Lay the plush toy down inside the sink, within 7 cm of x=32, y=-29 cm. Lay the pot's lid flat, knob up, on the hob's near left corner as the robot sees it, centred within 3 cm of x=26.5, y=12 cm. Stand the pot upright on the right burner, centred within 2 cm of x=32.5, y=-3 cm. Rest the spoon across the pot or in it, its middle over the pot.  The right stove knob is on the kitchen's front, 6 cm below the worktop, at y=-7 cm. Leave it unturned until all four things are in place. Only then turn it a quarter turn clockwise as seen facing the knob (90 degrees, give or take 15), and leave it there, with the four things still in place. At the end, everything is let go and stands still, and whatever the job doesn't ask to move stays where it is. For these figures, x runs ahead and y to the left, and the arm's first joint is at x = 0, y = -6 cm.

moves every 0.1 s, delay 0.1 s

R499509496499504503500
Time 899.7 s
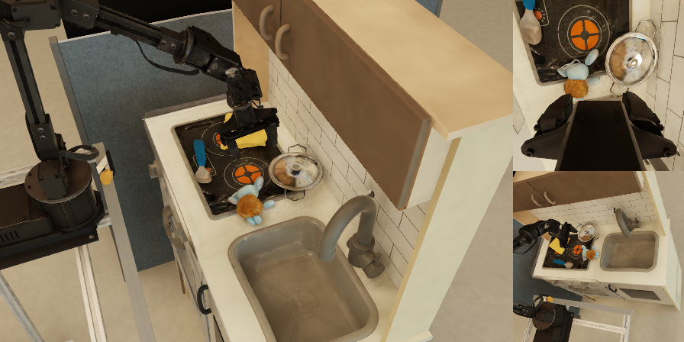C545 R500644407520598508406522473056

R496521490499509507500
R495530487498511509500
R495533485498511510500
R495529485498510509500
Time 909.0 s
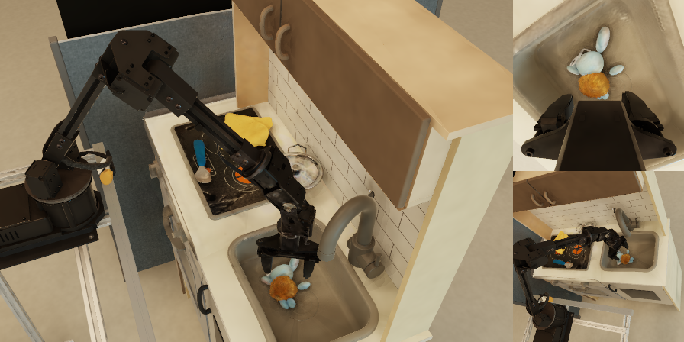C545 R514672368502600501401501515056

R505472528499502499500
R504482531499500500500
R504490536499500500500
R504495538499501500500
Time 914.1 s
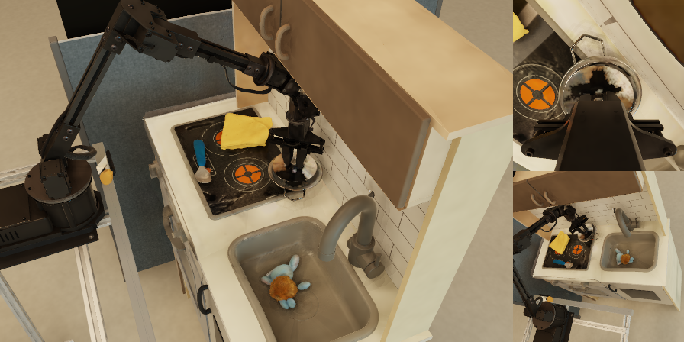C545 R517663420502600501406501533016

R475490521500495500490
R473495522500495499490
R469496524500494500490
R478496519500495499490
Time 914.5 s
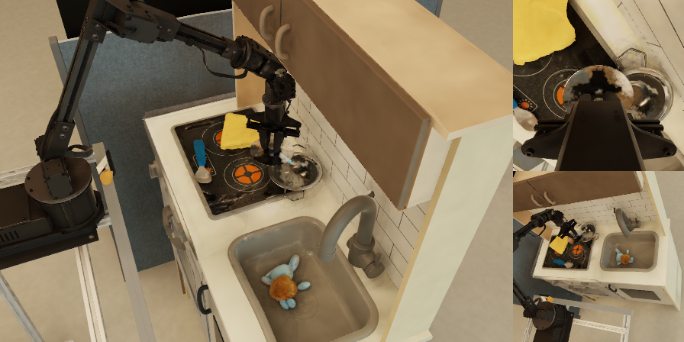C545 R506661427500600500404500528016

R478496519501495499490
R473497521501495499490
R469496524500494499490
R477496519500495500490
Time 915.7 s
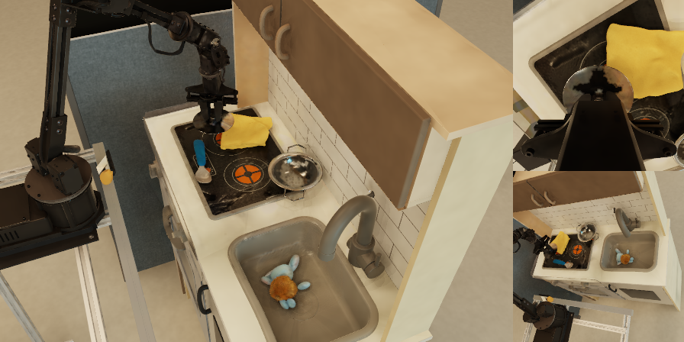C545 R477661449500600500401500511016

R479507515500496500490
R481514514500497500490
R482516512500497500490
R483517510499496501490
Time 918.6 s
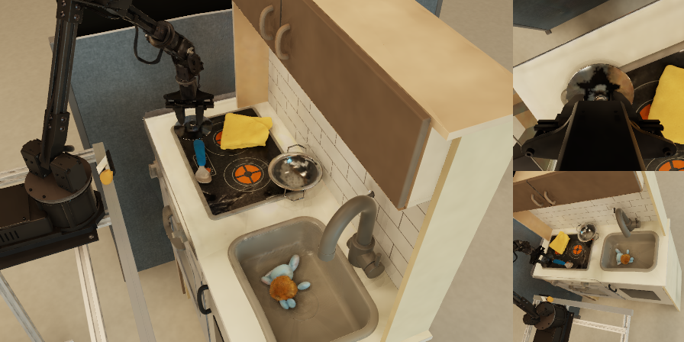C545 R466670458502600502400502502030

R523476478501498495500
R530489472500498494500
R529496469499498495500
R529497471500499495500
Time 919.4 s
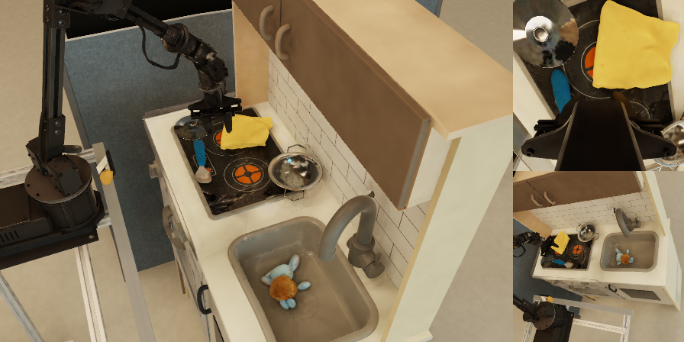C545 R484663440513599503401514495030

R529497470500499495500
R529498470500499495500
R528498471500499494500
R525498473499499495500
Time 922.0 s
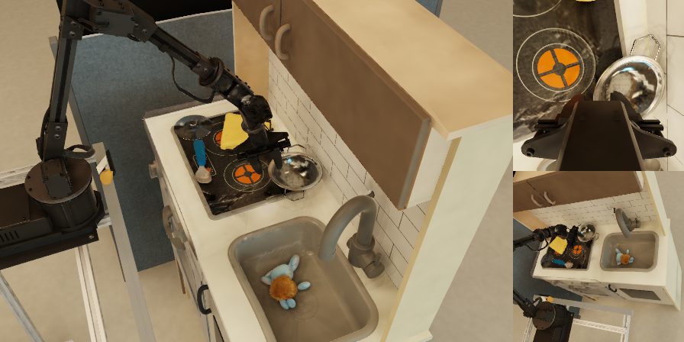C545 R507665417528596504405528487030

R503508500
R502508500
R502508500
R501506500
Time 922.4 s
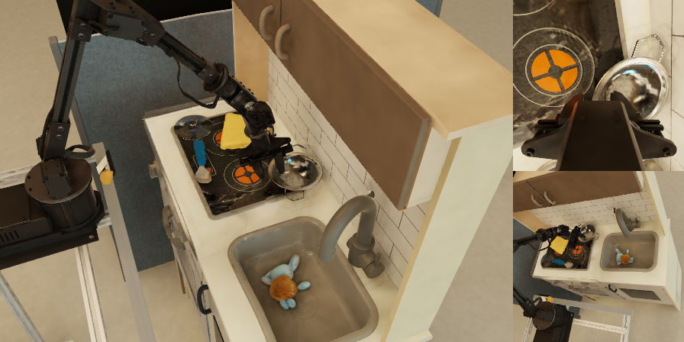C545 R508668417528596504405528487030

R501502500
hold
hold
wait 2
R500500500500500500470
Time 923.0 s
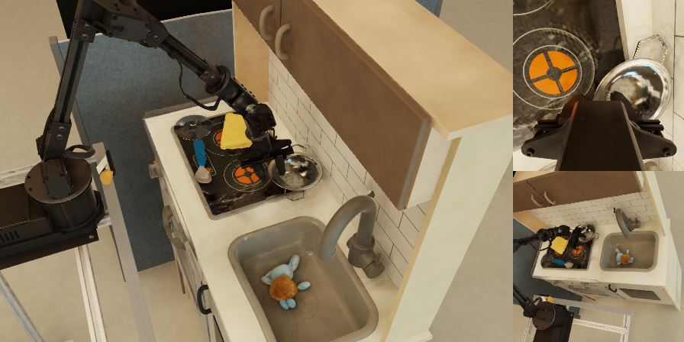C545 R508669417527596504405528487030

R500500500500500500470
R500500500500500500484
R500500501500499499490
R500500501500499499490
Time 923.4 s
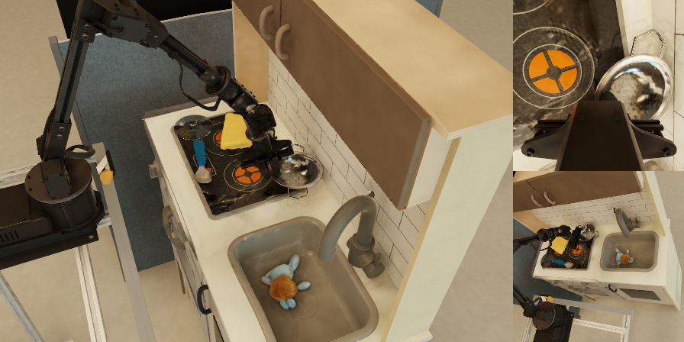C545 R508669417527596504405528487011

R500500500500500500490
R500493501
R500487500
R488485503
R477483506
R469487509
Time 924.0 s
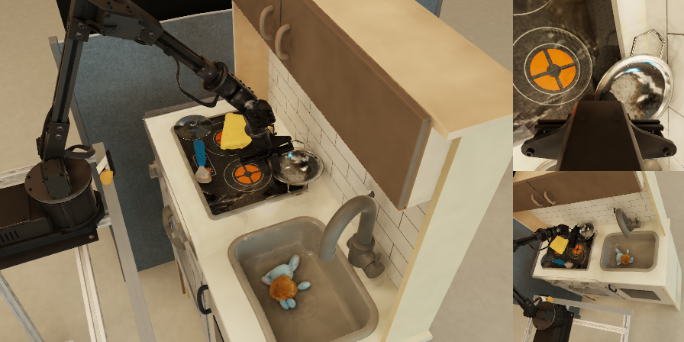C545 R507666417529596504405529489011

R462494510
R465497510
R479496508
R483500506
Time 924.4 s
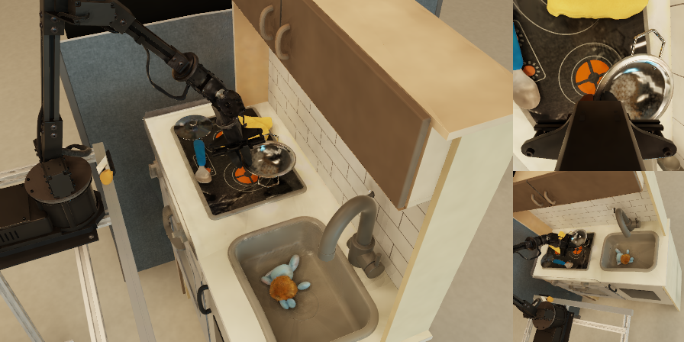C545 R494664420527596504404527489011

R483502504
R482503504
R485502505
R488501504
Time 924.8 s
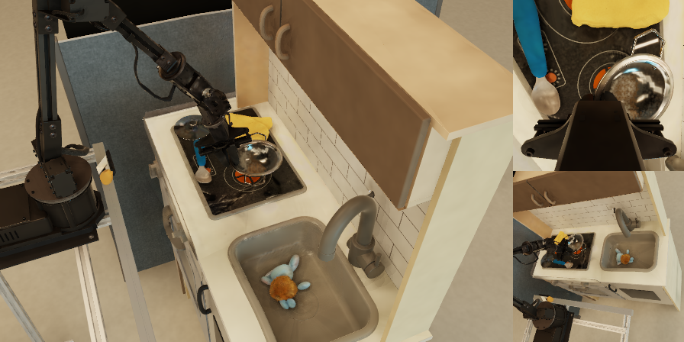C545 R489666422527596504405528489011

R492502502
R496504501
R497506500
R497508500
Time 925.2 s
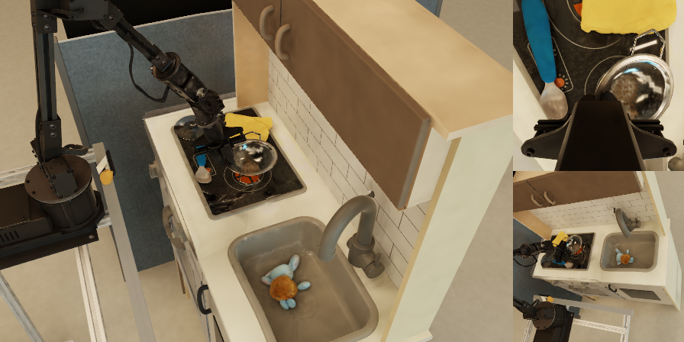C545 R487666423529596505405529489011

R496509499
R497506499
R497503499
R498501499
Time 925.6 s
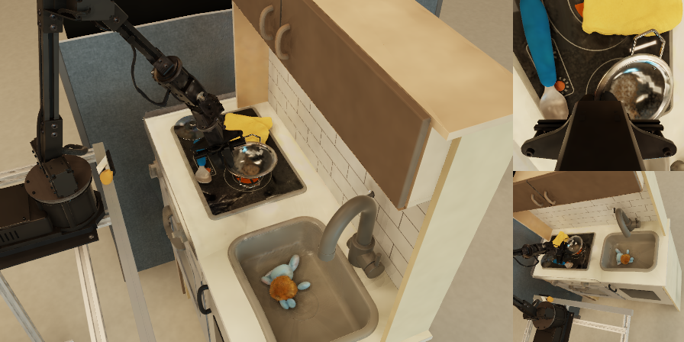C545 R487669423529596505405529489011

R498501499
R498501499
R497501499
R498500499
hold
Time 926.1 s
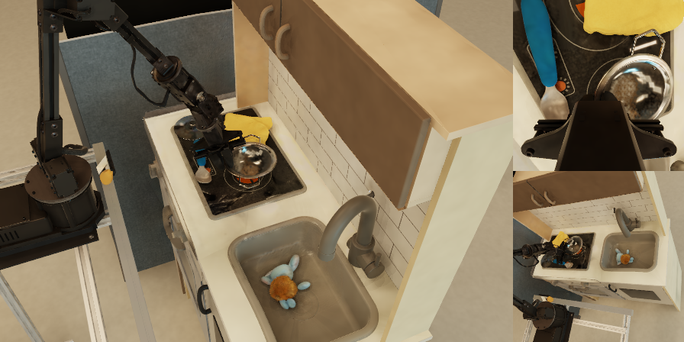C545 R486669423529596505405529489011

hold
hold
R500499500500500500534
R499499499500500500534
R500499500500500500526
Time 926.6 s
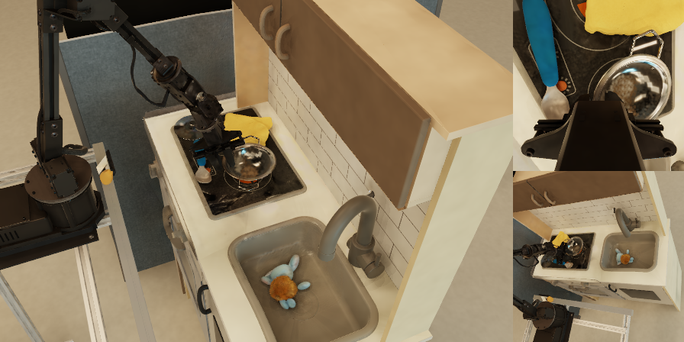C545 R486669423529596505405529489028

R500499500500500500507
R499491500
R497483500
R489476508500499505500
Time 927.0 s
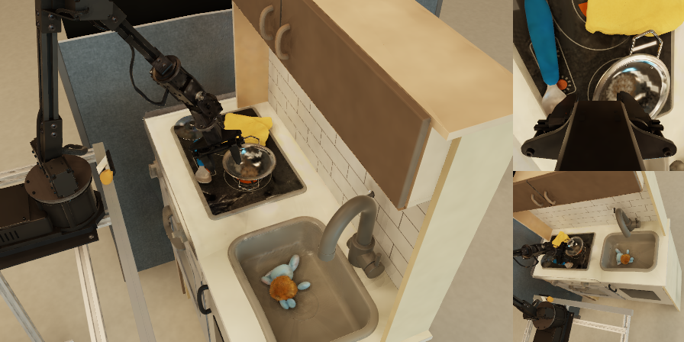C545 R486667423529596505405529488044

R482474516499497510500
R481484522499496512500
R484493524500496511500
R486499519499496510500
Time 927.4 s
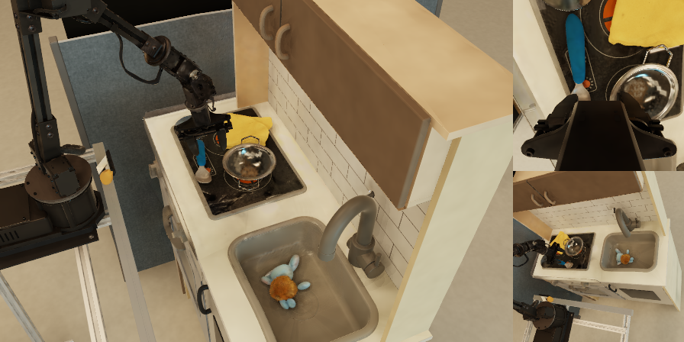C545 R478661427514599502402514485044

R490506513499497507500
R494511508500499505500
R496512505500499503500
R498510504500499502500
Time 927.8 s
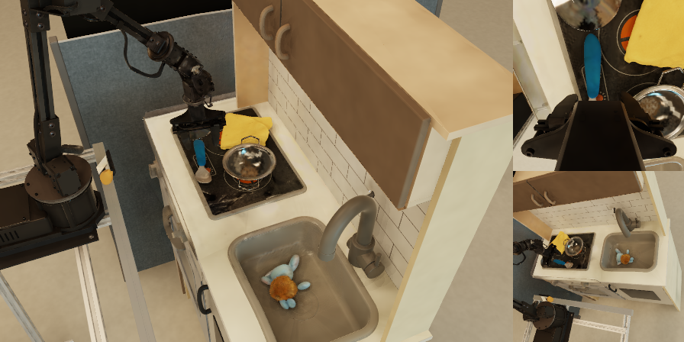C545 R474663430505600501402505482044

R499508505
R499507505500500502500
R499507505
R499507505501500502500
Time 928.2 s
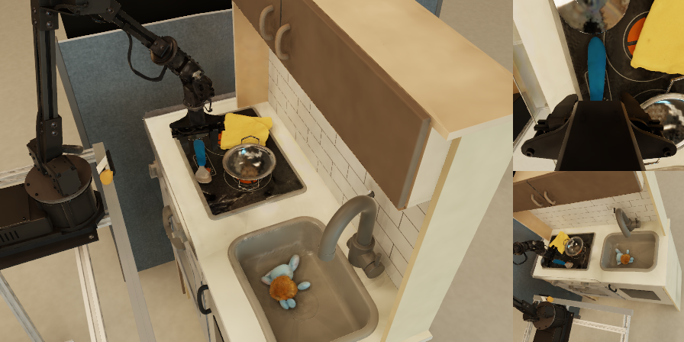C545 R473666431502600500402502481044

R499505504
R500502503
R501500503
R501500503
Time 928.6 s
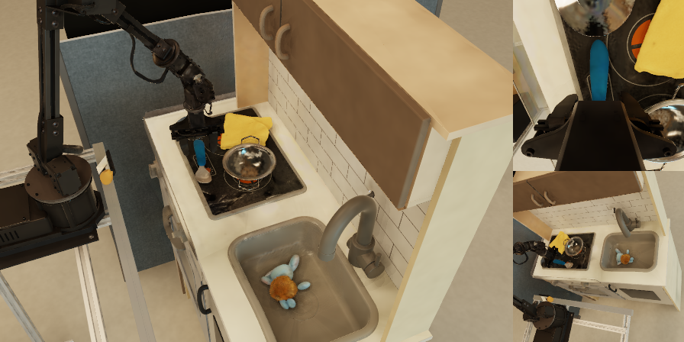C545 R473668432500600500402500481044

R501500503
R501500503
R501500502
hold
hold
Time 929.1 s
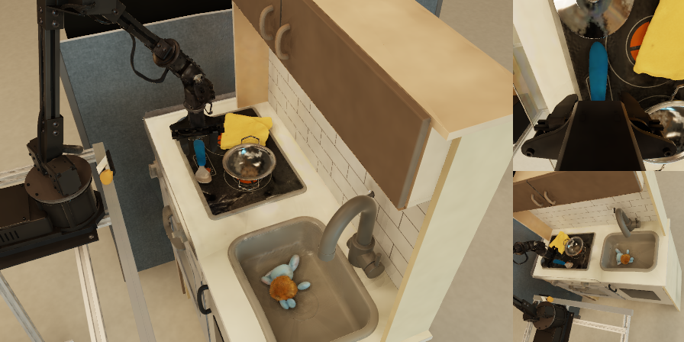C545 R473668432501600501402501481044

hold
R500505501
R500509500
R499511499
R499510499
R499509499
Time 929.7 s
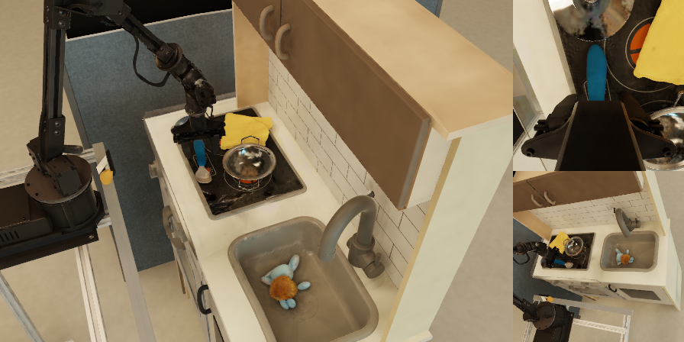C545 R473671433501600501402501481044

R499508499
R499508499
R499507500
R499504499
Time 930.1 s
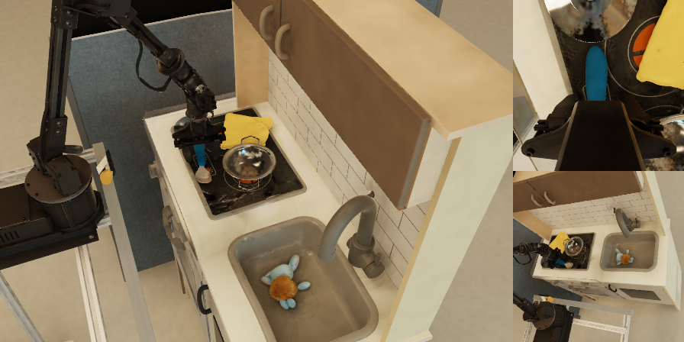C545 R473674433501600501402501481044

hold
hold
hold
R499501500499500500460
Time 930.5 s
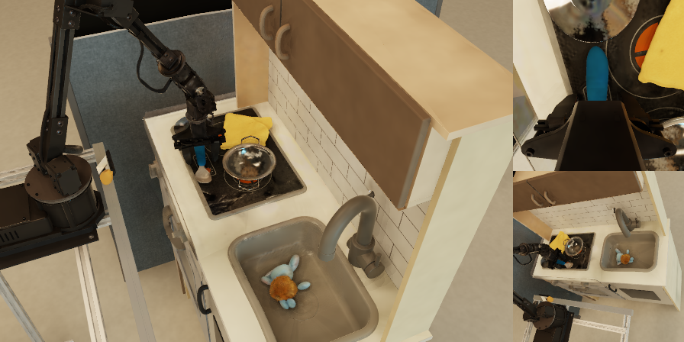C545 R473675433501600501402501481044

R500500500499500500460
R500500499500499500470
R500500499500500500482
R500500500499500500482
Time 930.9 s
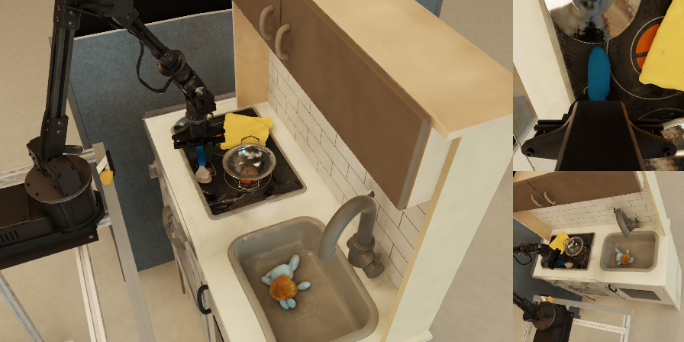C545 R473675433501600501402501480019

R500500500500500500482
R500490500
R500481500
R508468498500497499490
R516459496500494499490
R529469493501490498490
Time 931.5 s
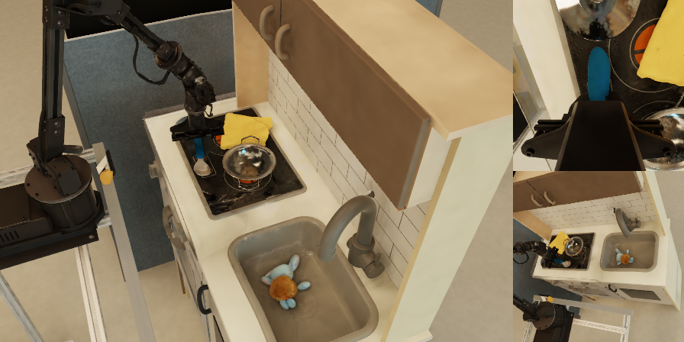C545 R473668433499600500403499477019

R537483489502488498490
R533493486500491499490
R530498486499493500490
R526503487499491501490
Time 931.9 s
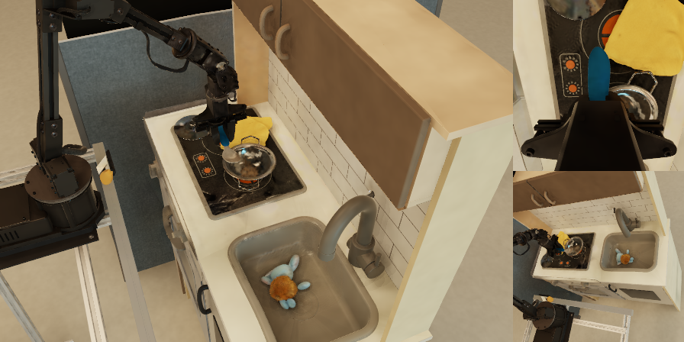C545 R486660431502600502408503461019

R523504488499492501490
R519503489499495501490
R513502492499497501490
R508505494
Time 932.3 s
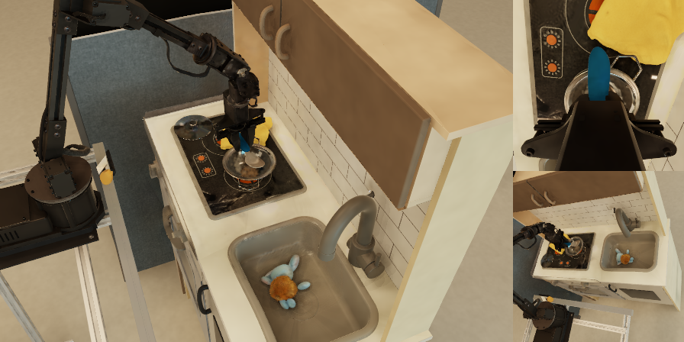C545 R494661428502600502413503451019

R505507496499498500490
R504508496
R504507496
R505507497500498500490
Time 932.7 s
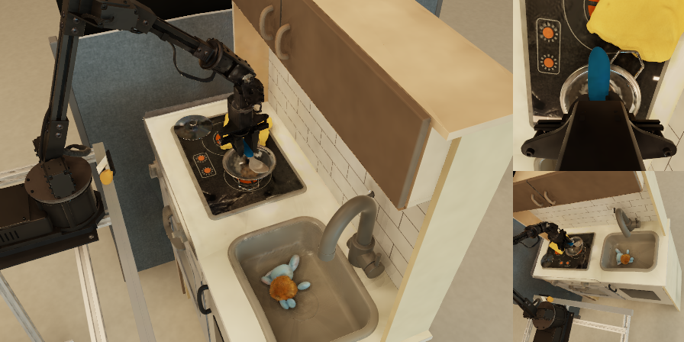C545 R495664426500600501414501450019

R505507497
R505506497
R504503498
R502501499
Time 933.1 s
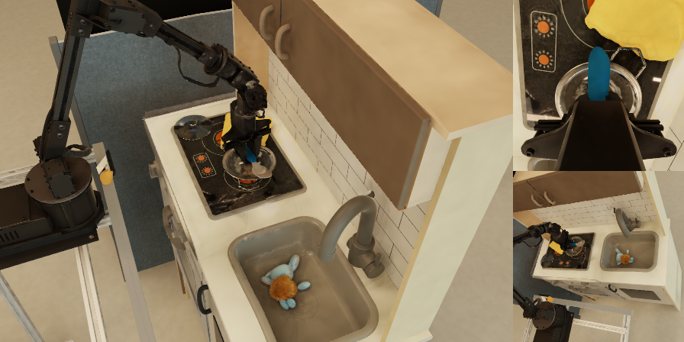C545 R496666426500600500415500448019

R502500499
R502500499
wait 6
R500500500500500500538
R500500500500500500538
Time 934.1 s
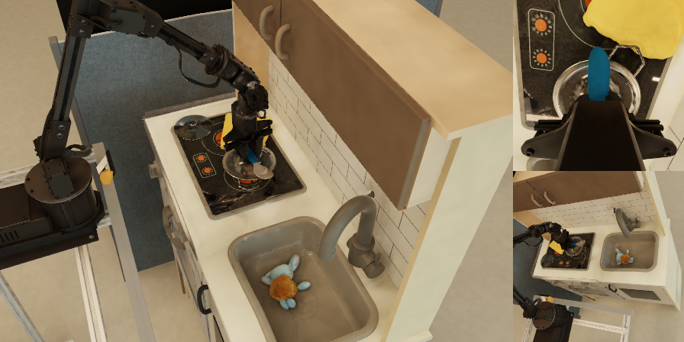C545 R497666426500600501414501448023

R500499500500500500530
R499499500500500500510
R499490499498498500500
R498481499496495501500
